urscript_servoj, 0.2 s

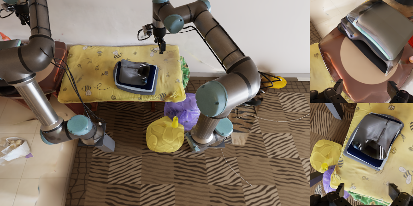R joints 116 -82 79 -87 -90 97, 442 -41 414, 1 1 -100, 95 31 1, 88. L joints 106 -59 49 -74 -71 50, 596 792 413, -17 29 -94, 60 79 14, 87. Camera -277 -23 1168, 42 0 -91, 1 -100 0
servoj([2.0177, -1.4281, 1.3728, -1.5216, -1.5684, 1.6992]) # right
rq_move(0) # right
servoj([1.8415, -1.0325, 0.8509, -1.2970, -1.2431, 0.8772]) # left
rq_move(1) # left

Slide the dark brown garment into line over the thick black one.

halt
